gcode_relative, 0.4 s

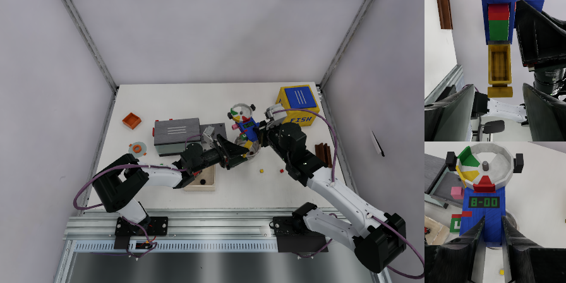R 301 -138 256, 88 42 -24, 43 -90 -1, 16. L 214 -84 221, 42 -91 0, 1 0 100, 60. Camera -177 15 966, 51 2 -86, 0 -100 -2

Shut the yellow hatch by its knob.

T1 G91 G1 X0.0 Y0.0 Z-0.4 A0.0 B0.0 C0.0 S0.0
T2 G91 G1 X0.0 Y0.0 Z-0.9 A0.0 B0.0 C0.0 S5.4
